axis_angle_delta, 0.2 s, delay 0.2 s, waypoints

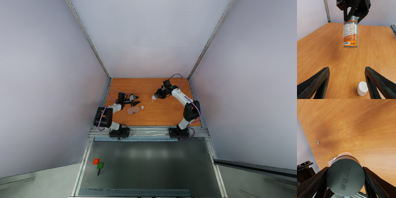R 346 -84 172, 20 58 -79, -27 -74 -61, 50. L 299 115 159, 29 -93 -24, -96 -29 -2, 56. Camera -162 6 967, 50 0 -86, 0 -100 0

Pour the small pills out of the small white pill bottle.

right position: 1.0 -7.0 1.0; rotation: -0.87 -0.48 0.08 12.6; gripper: 0.8
left position: -0.6 0.2 -1.8; rotation: 0.85 0.42 0.31 15.1; gripper: 5.4
